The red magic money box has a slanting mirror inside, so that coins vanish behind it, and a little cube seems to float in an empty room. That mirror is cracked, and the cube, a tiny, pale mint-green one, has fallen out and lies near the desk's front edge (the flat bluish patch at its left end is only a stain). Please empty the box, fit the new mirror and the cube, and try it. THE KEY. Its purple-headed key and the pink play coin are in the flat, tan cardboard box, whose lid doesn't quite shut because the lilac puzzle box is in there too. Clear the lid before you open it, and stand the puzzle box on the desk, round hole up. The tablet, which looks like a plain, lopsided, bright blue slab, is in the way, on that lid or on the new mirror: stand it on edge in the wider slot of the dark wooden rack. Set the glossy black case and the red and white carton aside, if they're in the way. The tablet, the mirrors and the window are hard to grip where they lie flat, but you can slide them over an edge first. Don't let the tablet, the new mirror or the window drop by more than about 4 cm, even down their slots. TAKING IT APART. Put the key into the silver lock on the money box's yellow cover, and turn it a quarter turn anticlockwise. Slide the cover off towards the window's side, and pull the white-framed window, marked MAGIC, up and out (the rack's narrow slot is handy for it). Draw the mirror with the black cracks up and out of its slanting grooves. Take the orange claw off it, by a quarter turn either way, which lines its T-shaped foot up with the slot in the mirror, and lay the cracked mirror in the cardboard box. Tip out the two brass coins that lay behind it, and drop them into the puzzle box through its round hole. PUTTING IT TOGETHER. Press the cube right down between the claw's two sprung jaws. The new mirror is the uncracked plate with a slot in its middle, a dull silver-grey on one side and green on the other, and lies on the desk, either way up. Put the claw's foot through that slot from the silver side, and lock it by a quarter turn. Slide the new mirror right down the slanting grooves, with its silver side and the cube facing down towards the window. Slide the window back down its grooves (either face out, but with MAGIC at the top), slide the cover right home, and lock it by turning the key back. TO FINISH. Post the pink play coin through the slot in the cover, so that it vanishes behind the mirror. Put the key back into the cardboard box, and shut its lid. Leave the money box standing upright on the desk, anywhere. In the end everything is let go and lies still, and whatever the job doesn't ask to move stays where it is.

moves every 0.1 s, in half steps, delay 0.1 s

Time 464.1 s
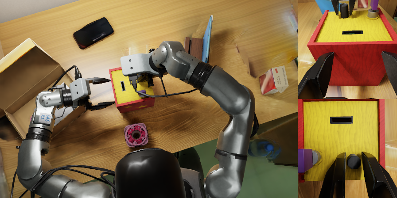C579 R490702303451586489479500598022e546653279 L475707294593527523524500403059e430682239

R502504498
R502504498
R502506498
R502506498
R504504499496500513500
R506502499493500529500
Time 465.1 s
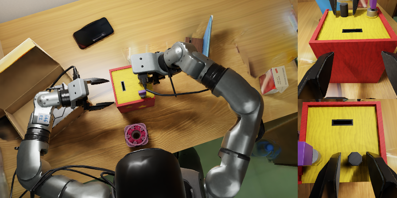C579 R491702303434574485479501598029e553658278 L473706294593528523524500403059e430681239

R503494496493500537500 L481482495505504507500
R501494496495498528500 L487474496508506514500
R495492495498496514500 L494468497511508518500
R496494497 L501478496507508516500
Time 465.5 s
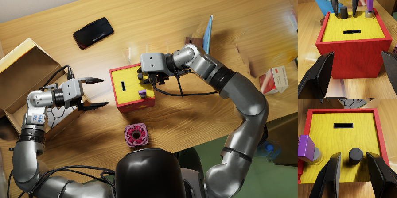C579 R492702303422561484480501598029e558663277 L470703293592532522521505402059e429679238

R499500496 L505480495509510518500
R499498496 L507478495513512521500
R499500496 L509476495512514522500
R499500496 L511478496514514525495
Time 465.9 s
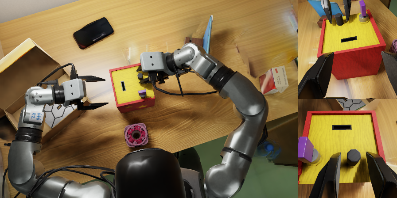C579 R492701304422560483480501598029e557663277 L471698292590540517513514402059e428675238

R499500496 L513478496515516527495
R499500496 L511486498512512522500
R499500496 L513486498514512523500
R497500493 L515486497515514527500
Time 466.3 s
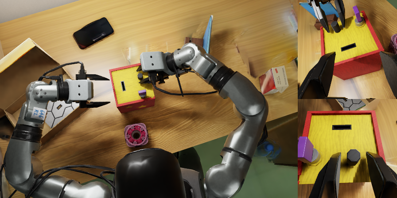C579 R492701304422560483480501598029e557663277 L474694292585551513501523403055e428671240

R499500496 L511488498513512521500
L511492498512512522500
L513490496515514527500
L519488493521518532500
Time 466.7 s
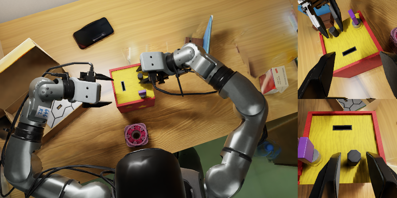C579 R491701303422560483479501598029e557663277 L476692291578561512489532406055e429668241

L519492493520518534500
L518496493518520534500
L518496493518520534500
L515498495520518534495e510470512
